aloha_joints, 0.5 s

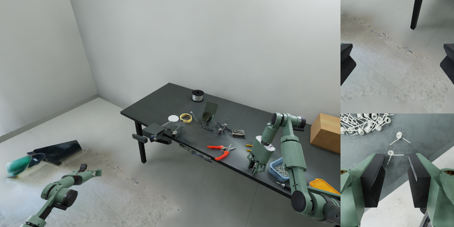R joints 134 -85 -58 -65 -8 108 62, 637 -435 25, 0 0 -100, -97 -23 0, 23. L joints 80 99 -94 -83 11 43 -17, 670 449 -32, 74 0 -67, 0 -100 0, 75. Torso joints 597. Base. Camera 103 1 767, 82 0 -58, 0 -100 0
[1.391, 1.725, -1.634, -1.440, 0.200, 0.757, -0.302, 1.00, 2.339, -1.483, -1.005, -1.131, -0.146, 1.890, 1.075, 0.30, 0.597, 0.000, 0.000, 0.000]

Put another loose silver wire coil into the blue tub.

[1.391, 1.725, -1.634, -1.440, 0.200, 0.757, -0.302, 1.00, 2.334, -1.483, -1.003, -1.117, -0.146, 1.872, 1.075, 0.33, 0.597, 0.000, 0.000, 0.000]
